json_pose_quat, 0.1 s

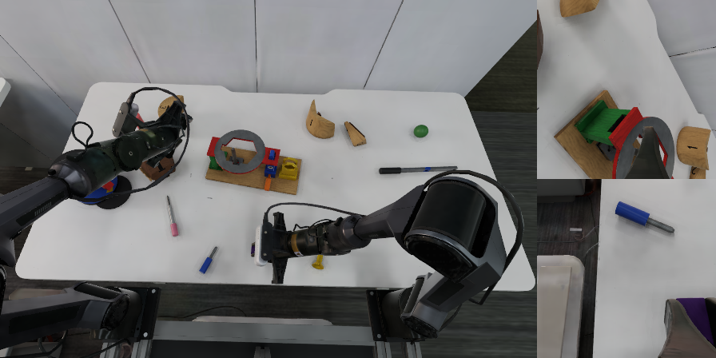R 131 19 67, 4 69 -72, 100 -3 2, 19. L 385 203 229, 73 -21 -65, 48 -51 71, 56. Camera -12 3 765, 44 -2 -90, 0 -100 2
{"right": {"position": [0.131, 0.019, 0.067], "rotation": [0.253, -0.663, -0.649, -0.274], "gripper": 0.019}, "left": {"position": [0.385, 0.203, 0.229], "rotation": [0.283, 0.813, 0.404, 0.309], "gripper": 0.056}}

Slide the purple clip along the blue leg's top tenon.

{"right": {"position": [0.172, 0.022, 0.088], "rotation": [0.213, -0.720, -0.600, -0.276], "gripper": 0.000}}
